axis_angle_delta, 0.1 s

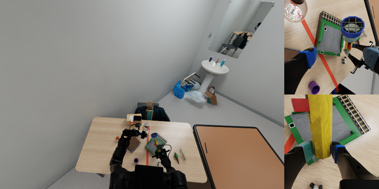R 279 -117 98, 68 16 -72, 33 -94 11, 30. L 355 30 237, 20 -68 -71, -41 -71 57, 83. Camera -75 47 1195, 70 1 -72, 4 -100 2

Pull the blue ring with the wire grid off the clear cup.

right position: 1.6 1.4 -0.3; rotation: -0.09 -0.69 0.72 9.7; gripper: 0.0
left position: -0.1 -0.7 0.4; rotation: -0.40 0.36 -0.84 1.0; gripper: 8.4
